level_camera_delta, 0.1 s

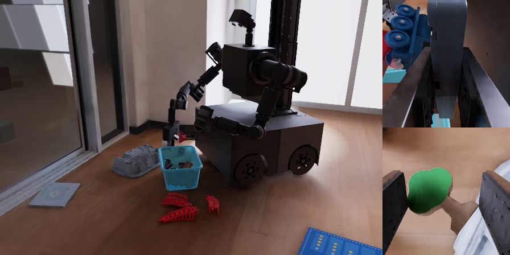R -134 875 2030, -6 100 7, -38 4 -93, 44. L 30 695 1807, -4 48 88, 100 3 3, 11. Camera 950, 0 34 94, 100 0 0

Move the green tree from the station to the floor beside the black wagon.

R497514513502500502497 L500500500500500500489
